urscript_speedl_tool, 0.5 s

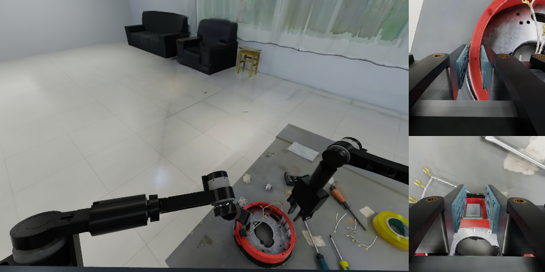R 375 716 356, 0 100 1, 36 1 -93, 23. L 161 717 365, 31 85 42, 83 -3 -55, 15. Base. Camera 793, 0 64 77, 100 -1 0

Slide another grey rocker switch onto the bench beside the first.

speedl(in_tool([-0.010, -0.001, 0.025, -0.01, 0.00, 0.00]), a=5) # right
rq_move(185) # right
speedl(in_tool([0.000, 0.000, 0.000, 0.00, 0.00, 0.00]), a=5) # left
rq_move(231) # left
set_base([0.000, 0.000, 0.000])
